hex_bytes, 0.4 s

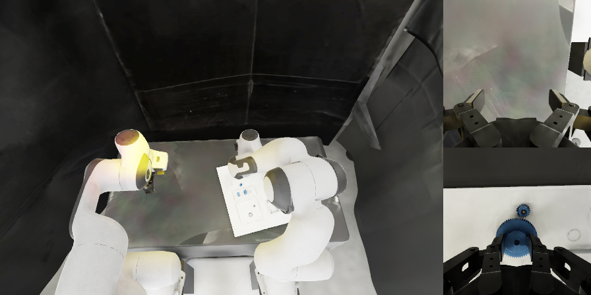R 101 1163 572, 0 100 0, 97 0 22, 31. L -297 911 400, -2 100 1, 3 1 -100, 85. Camera 1222, -2 85 52, 100 2 0

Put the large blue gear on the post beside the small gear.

7FE7FA7FD800800800FFF800800800800800800005
